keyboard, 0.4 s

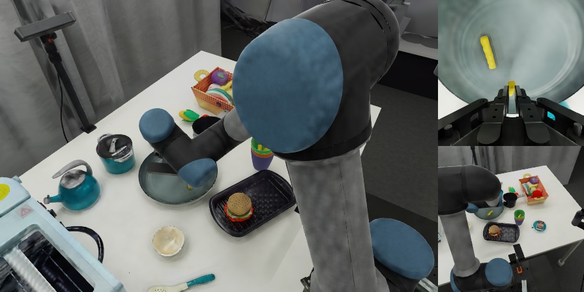R -121 682 620, 5 89 45, -99 0 12, 9. Camera 757, 0 71 71, 100 0 0

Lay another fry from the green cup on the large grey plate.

> d1 f2 w1 z15
